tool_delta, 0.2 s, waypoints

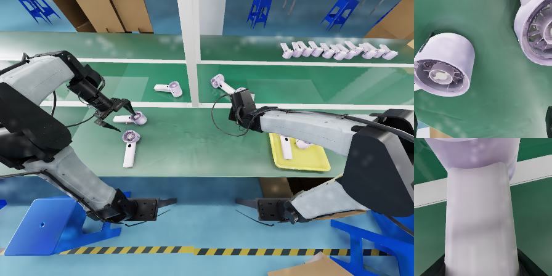R 171 471 379, 14 68 72, 98 3 -21, 41. L -365 445 300, 29 95 -13, 43 -1 90, 97. Camera 550, 2 90 44, 100 -2 0

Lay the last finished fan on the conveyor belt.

R545496524505504499459 L500500500500500500501
